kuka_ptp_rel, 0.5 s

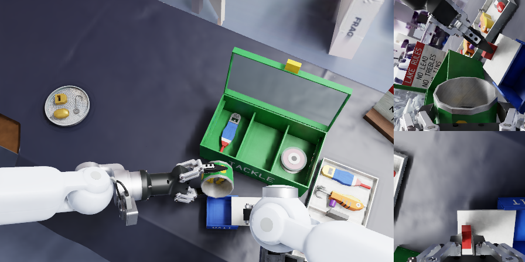R joints 38 57 -92 116 -34 17 -57, 411 -69 51, 24 9 -97, -36 93 -1, 12. L joints 16 -26 61 -106 15 -11 -16, 440 40 82, 50 -83 -26, -47 0 -88, 74. Camera 170 -13 1026, 35 15 -92, 38 -92 0

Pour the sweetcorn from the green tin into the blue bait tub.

R: GRIP(0.0)
L: PTP_REL {A1 1.74, A2 0.35, A3 -0.82, A4 -2.21, A5 21.94, A6 8.18, A7 -1.95}
L: GRIP(61.2)
